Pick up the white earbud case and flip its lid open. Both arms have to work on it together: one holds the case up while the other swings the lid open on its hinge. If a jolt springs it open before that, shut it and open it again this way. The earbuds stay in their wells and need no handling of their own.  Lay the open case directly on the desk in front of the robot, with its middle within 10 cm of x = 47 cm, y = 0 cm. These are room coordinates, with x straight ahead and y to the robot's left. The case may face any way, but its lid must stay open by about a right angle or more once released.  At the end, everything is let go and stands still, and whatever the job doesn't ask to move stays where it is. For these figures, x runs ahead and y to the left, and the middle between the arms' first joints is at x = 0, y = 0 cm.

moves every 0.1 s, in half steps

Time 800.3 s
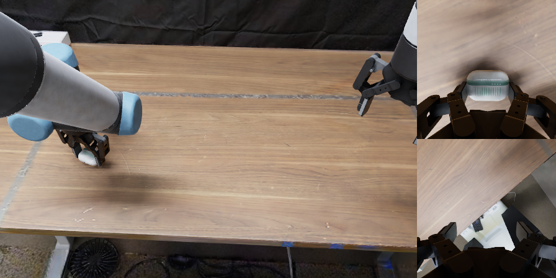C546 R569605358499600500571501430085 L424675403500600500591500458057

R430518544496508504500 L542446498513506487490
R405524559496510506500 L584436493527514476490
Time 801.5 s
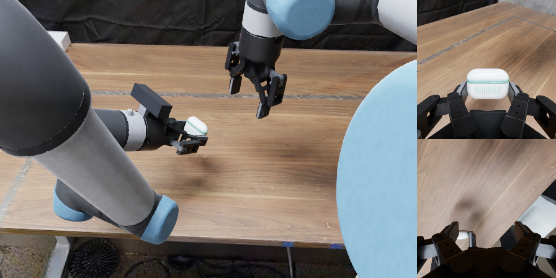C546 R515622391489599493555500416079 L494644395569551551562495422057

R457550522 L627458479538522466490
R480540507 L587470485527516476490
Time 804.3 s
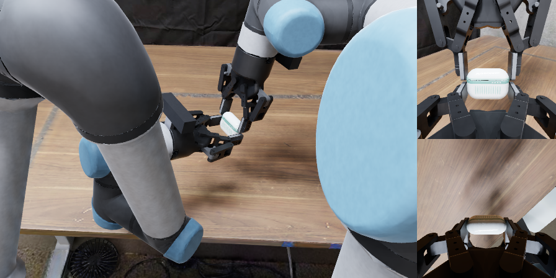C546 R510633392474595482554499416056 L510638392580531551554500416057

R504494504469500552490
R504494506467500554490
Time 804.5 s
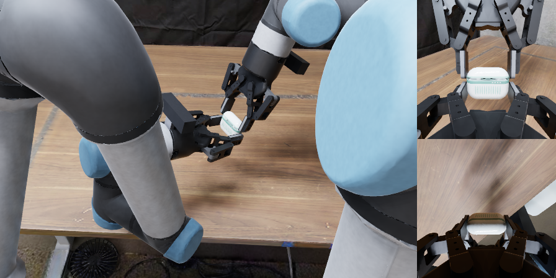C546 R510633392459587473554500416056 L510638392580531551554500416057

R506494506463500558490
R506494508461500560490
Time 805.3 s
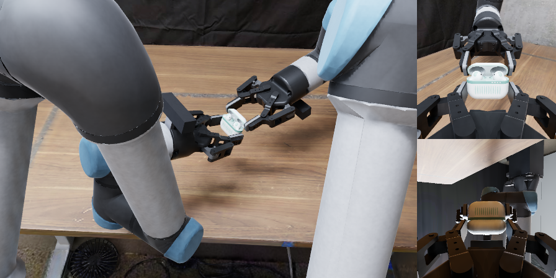C546 R512632394417514446554500416056 L510638392580531551554500416057

R508502508469502552490
R508504508471502550490
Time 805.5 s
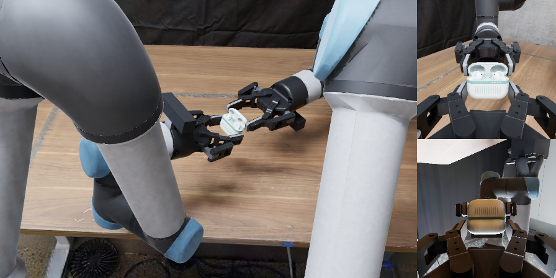C546 R513632394416494446554500416056 L510638392580531551554500416057

R508504508474502542490
R508506508476500537490
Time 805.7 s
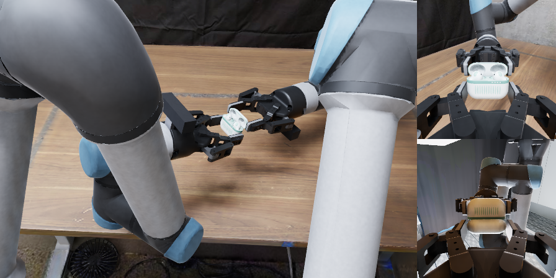C546 R513633394418479447554500416056 L510639392580531551554500416057

R506504506487502521490
R504504504494502508490
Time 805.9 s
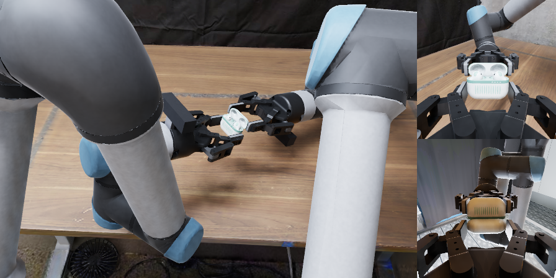C546 R513633395420471448554500416056 L510639392580531551554500416057

R502502504
R502502504
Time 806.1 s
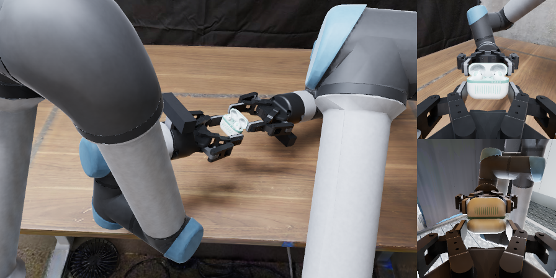C546 R513633395419471448554499416056 L510639392580531551554500416057

R502500504
R502502504
R502502504
R502502504
R502500504
R502500504
R502502504
R502502504
R502502504
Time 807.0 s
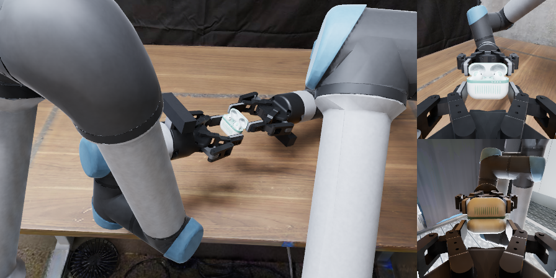C546 R513633395419471448554499416056 L510639392580531551554500416057

R502502504502502500523
R502502504502502500523
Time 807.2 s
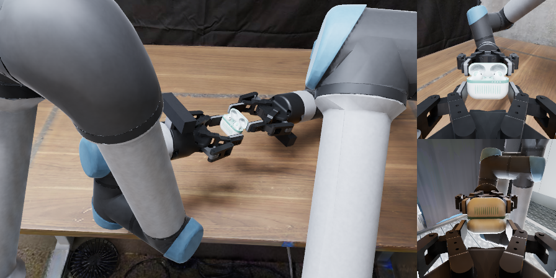C546 R513633395419471448554500416059 L510639392580531551554500416057

R502502504502500500523
R502500504500500500516
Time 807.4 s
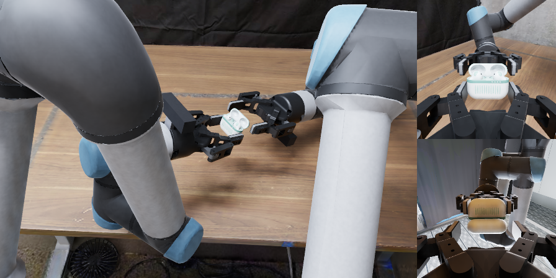C546 R514633395419471448554500416076 L510638392580531551554500416057

R510502507
R519506511
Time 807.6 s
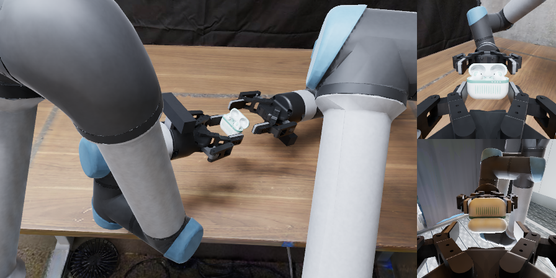C546 R514633396419471449554500416078 L510638392580531551554500416057

R544508528 L500514500494500508490
R562506539 L500528500489500517490
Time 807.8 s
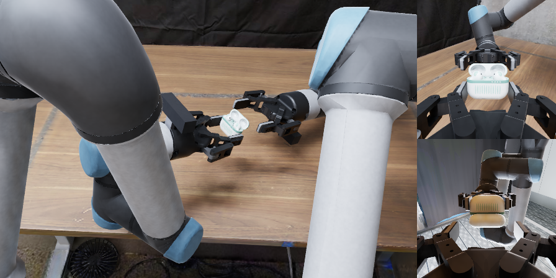C546 R518634398419471449554500416078 L510640392579534551554500416057

R583492553 L500566500474500540490
R591480557 L500594500463500556490
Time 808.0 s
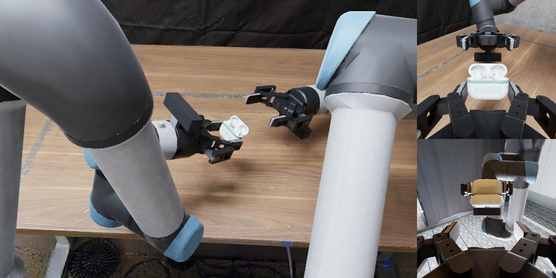C546 R526633403419471449554500416078 L510646392574548547554500416057

R575476548 L500618498454500573490
R554482533 L498620498452500575490
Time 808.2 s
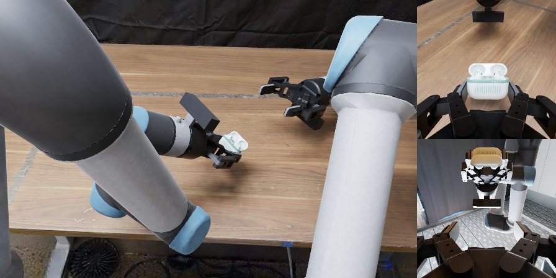C546 R533631407419471449554500416078 L509657392560570539554499416057

R523492515 L500610498458502567490
R510496505 L500598500465502556490
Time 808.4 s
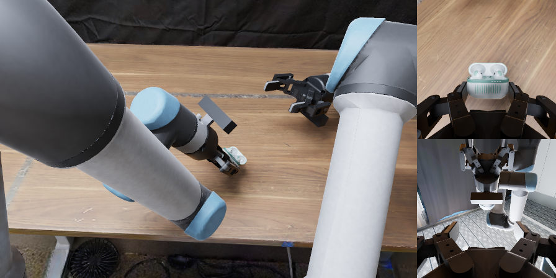C546 R535631409419471449554500416078 L509667392544585528554499416057

L502570500480502533490
L502550500489500519490
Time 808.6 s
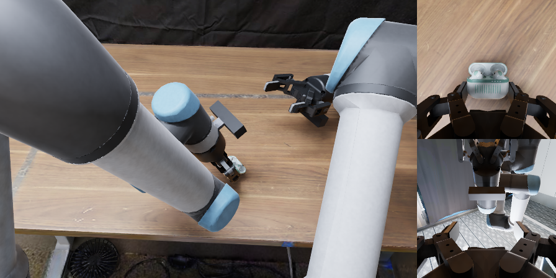C546 R535631409419471449554500416078 L509673392535591522554500416057

L504528500
L504518502
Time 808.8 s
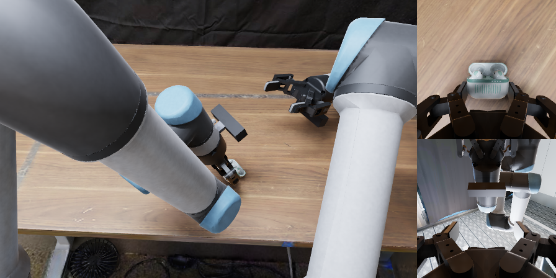C546 R535631409419471449554500416078 L509676392534592521554500416057

L504508502
L504504502
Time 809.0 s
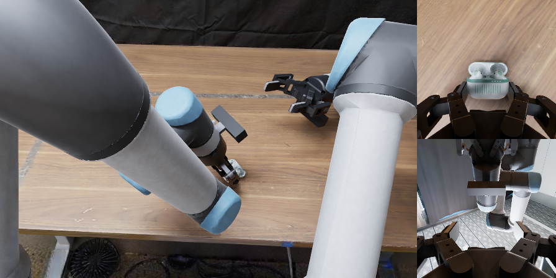C546 R535631409419471449554500416078 L509676392534592521554500416057

L504502502
L502502502
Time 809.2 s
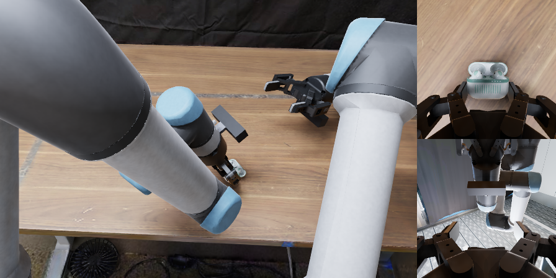C546 R535631409419471449554500416078 L509676392534592521554500416057

hold
hold
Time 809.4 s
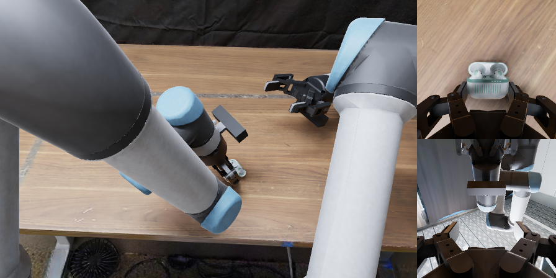C546 R535631409419471449554500416078 L509676392534592521554500416057

hold
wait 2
L500502500500500500524
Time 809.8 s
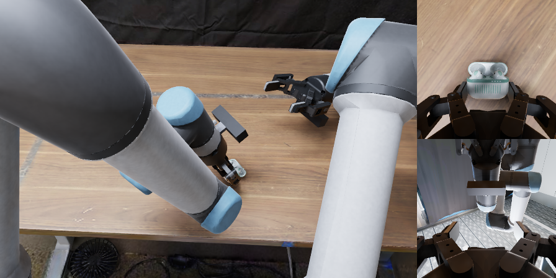C546 R535631409419471448554500416078 L509676392534592521554500416057

L500502500500500500524
L500500500500500500524
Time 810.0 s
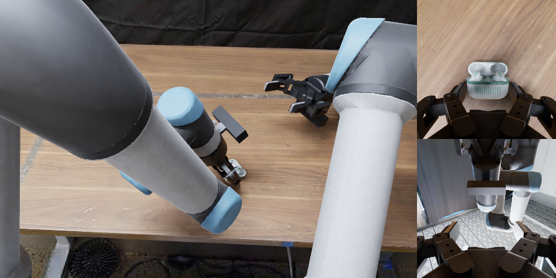C546 R535631409419471448554500416078 L509677392534592521554500416070

L500498500502500500517
L498488498
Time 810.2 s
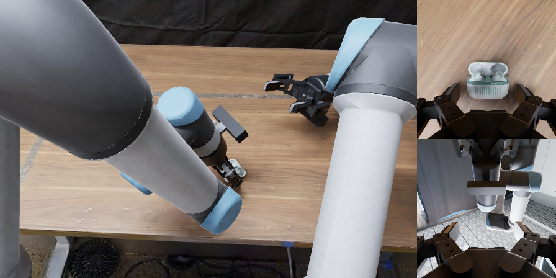C546 R535631409419471448554500416078 L509676392533592522554500416081

L496480496
L487454491
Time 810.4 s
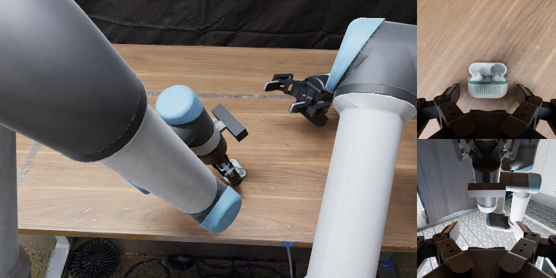C546 R535631409419471448554500416078 L509674392534592522554500416081

L481438487
L477422485
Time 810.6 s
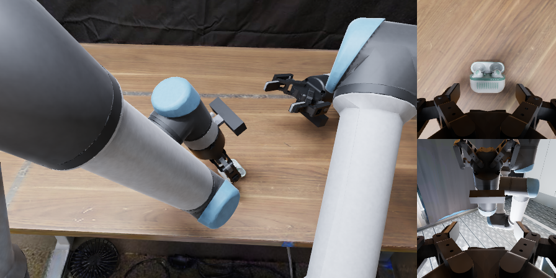C546 R535631409419471448554500416078 L507668391534592522554501416081

L477424485
L481440487
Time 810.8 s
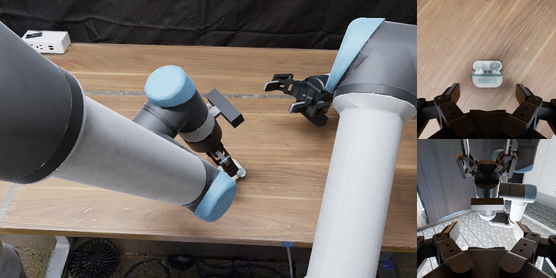C546 R535631409419471448554500416078 L505662389533592522554501416081

L485458491
L492482496
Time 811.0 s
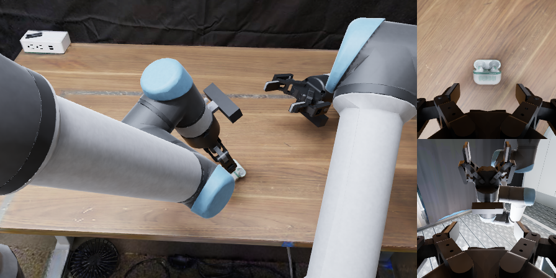C546 R535631409419471448554500416078 L504658389533592522554501416081

L494492498
hold
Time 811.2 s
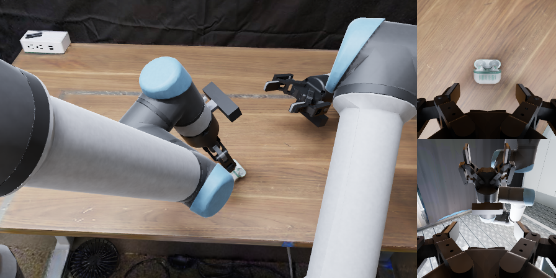C546 R535631409419471448554500416078 L504658389533592522554501416081

hold
hold
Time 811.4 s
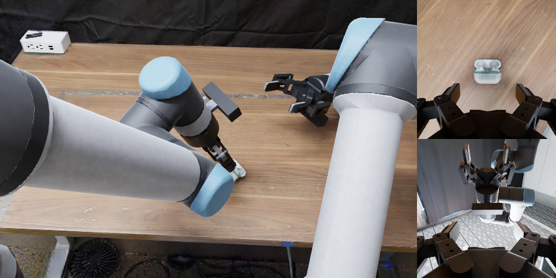C546 R535630409419471448554500416078 L504658389534592522554501416081

hold
hold
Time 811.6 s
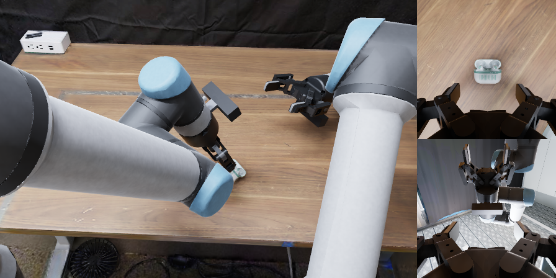C546 R535630409419471448554500416078 L504658389534592522554500416081

hold
hold
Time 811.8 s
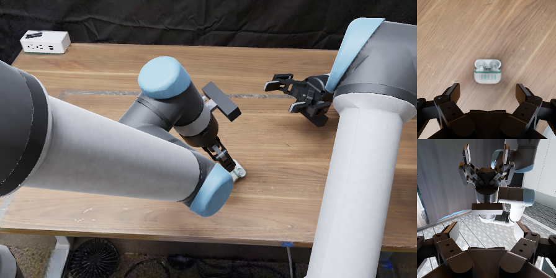C546 R535630409419471448554500416078 L504658389534592522554500416081

hold
hold
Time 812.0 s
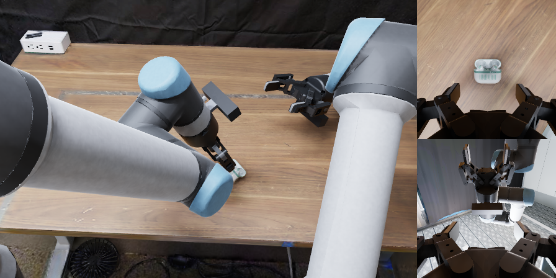C546 R535630409419471448554500416078 L504658389534592522554500416081

hold
hold
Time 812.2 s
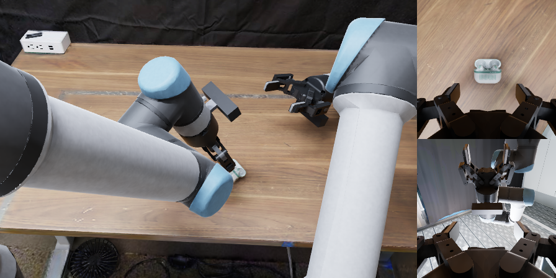C546 R535630409419471448554500416078 L504658389534592522554500416081

done
